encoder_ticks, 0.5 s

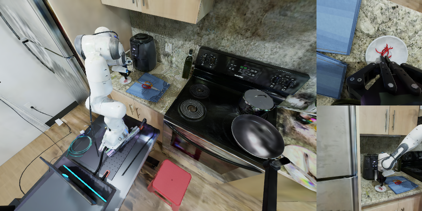R joints 7 15 21 -128 -8 141 20, 480 254 48, -2 0 -100, -19 98 0, 7. Camera -260 -488 881, 54 27 -80, 44 -90 -1
2127,2215,2284,597,1955,3650,2281,7

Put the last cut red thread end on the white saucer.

2137,2247,2275,603,1927,3684,2307,0
